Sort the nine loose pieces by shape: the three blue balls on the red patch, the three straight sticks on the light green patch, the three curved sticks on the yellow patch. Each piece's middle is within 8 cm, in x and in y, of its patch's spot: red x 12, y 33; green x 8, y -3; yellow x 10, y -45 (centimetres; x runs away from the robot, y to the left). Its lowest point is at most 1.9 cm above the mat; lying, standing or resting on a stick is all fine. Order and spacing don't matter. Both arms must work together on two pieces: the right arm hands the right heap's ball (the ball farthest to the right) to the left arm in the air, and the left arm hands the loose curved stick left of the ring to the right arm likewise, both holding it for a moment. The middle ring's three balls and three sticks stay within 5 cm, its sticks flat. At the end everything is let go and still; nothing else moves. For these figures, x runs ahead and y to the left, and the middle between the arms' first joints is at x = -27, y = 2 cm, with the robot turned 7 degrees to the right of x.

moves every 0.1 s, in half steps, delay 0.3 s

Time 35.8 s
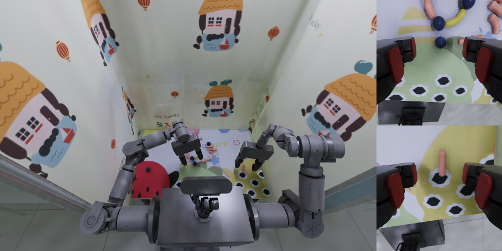C550 R604770375499600501598501478106e594617320 L506768388520598506595480523106e425671351

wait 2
L502512501500500500460
L504524500500500500460
L506528501500500500511
L504518500500500500495
L504518500500500500511
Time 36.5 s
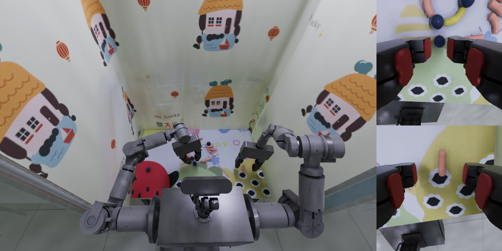C550 R604770375499600501598501478106e594617320 L507770387520598506595479524057e425671351

L506524501
L506528501
L504518500500500500518
L504518500
L504524502500500500513e503500499
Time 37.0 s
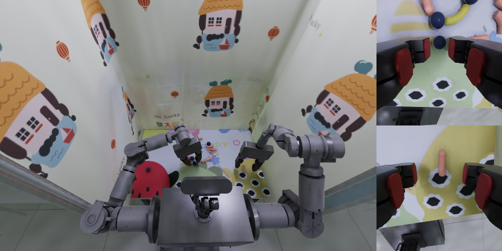C550 R604770375499600501598501478106e594617320 L508776388520598506595479524059e426674351

L505526503e503500499
L506522501
L504518500500500500517
L503512499500500500460
L500508500500500500460
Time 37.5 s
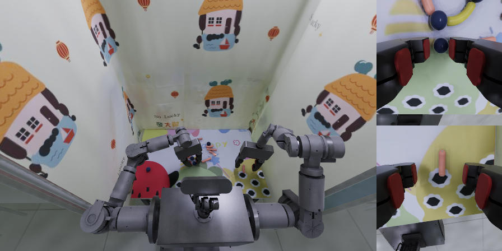C550 R604770375499600501598501478106e594617320 L509782388519598506595480525060e427676351

L502504501500500500474
L500504500500500500495
L500504500
hold
hold
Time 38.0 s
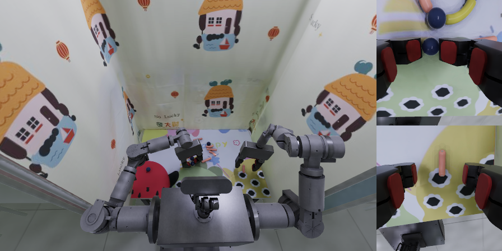C550 R604770375499600501598501478106e594617320 L510784388520598506595479525003e428677351

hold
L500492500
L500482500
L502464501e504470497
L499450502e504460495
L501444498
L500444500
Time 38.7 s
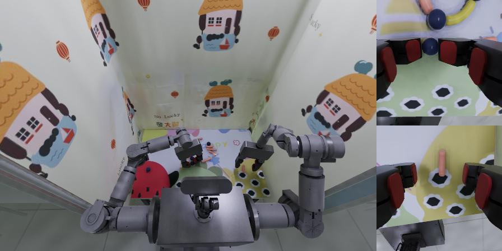C550 R604770375499600501598501478106e594617320 L509782389520598506595479525003e428676351

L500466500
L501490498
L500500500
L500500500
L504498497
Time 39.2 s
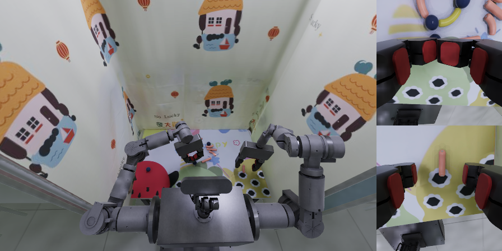C550 R604770375499600501598501478106e594617320 L510770389520598506595479525001e429668349

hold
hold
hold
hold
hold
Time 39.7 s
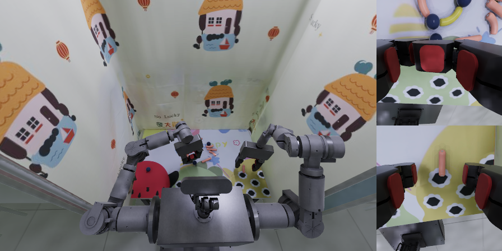C550 R604770375499600501598501478106e594617320 L510771389520598506595479525001e429668349

hold
hold
hold
hold
hold
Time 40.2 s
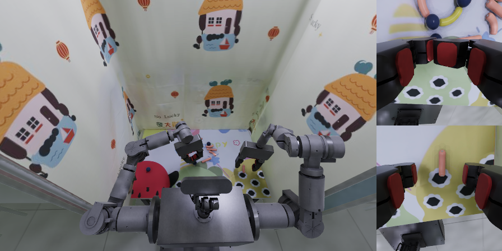C550 R604770375499600501598501478106e594617320 L510771389520598506595479525001e429668349

hold
hold
hold
hold
hold
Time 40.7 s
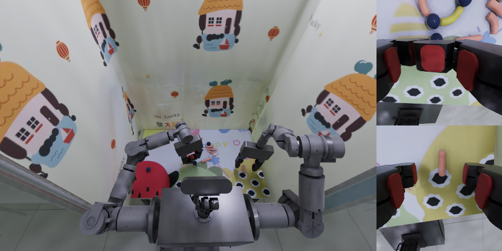C550 R604770375499600501598501478106e594617320 L509771388520598506595480525001e429668349

hold
hold
hold
hold
hold
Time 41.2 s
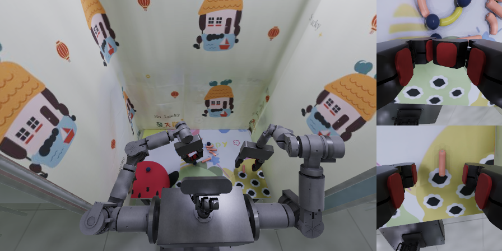C550 R604770375499600501598501478106e594617320 L510771389520598506595479525001e429668349

hold
hold
hold
hold
hold
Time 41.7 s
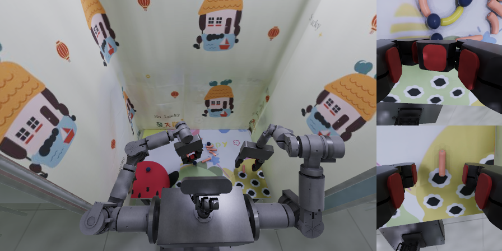C550 R604770375499600501598501478106e594617320 L509771388520598506595480525001e429668349

hold
hold
hold
hold
L502498501500500500540
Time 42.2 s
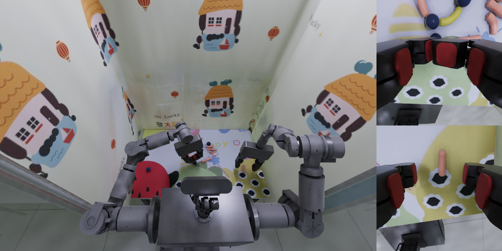C550 R604770375499600501598501478106e594617320 L510771389520598506595479525001e429668349

L499494502500500500540
L500492500500500500540
L500492500500500500540
L500492500500500500540
L500494500500500500536
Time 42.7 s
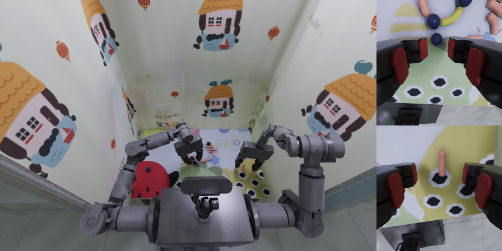C550 R604770375499600501598501478106e594617320 L509770388520598506595480525044e429668349

L500494500500500500529
L500496500500500500514
hold
hold
hold
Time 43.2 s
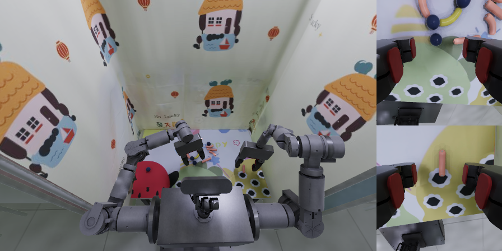C550 R604770375499600501598501478106e594617321 L509769389520598506595479525106e429667349

hold
R495502506501496498500e496504505
R484508524502488496500e494510513
R467514551503476493500e493520528
R445518578506466492500e493528539
R420520599510460494500e491536547
R393518618515460496500e492542549
R368512628520462500500e491548551
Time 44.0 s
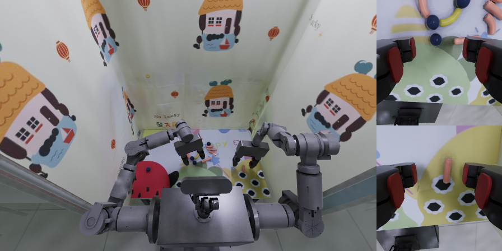C550 R599772382503600503599498490106e593620324 L510768389520598506595479525106e429667349

R356504631522466506500e492550549
R353492627523474508500e494552546
R365484615522482510500e495548539
R388480600519488511500e496542531
R420482575515492510500e498532523
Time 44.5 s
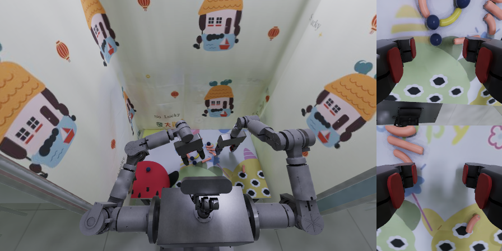C550 R568774414499598520598496522106e591630336 L509768389520598506595479525106e429667349

R454488545510496507500e500518513
R483494516e500508504
hold
hold
hold
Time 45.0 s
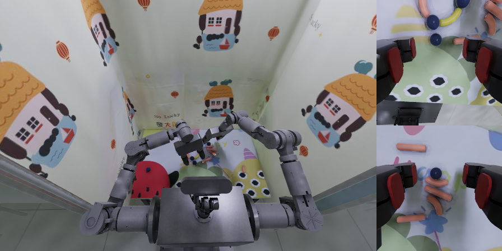C550 R545769435489593534595501530106e590639343 L509768389520598506595479525106e429667349

hold
R498508499498502499500e493512506
R497528496493508497500e486532515
R498550490488514497500e481556526
R501560485486516498500e480566528
R503556484488518497500e483562523
R504538486492514498500e489544515
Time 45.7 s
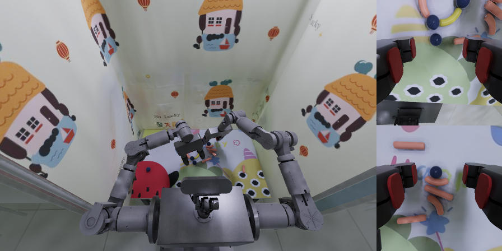C550 R545772435491595531597500526106e589643345 L509768389520598506595479525106e429667349

R503516493496504498500e495520506
R501504498
hold
hold
hold
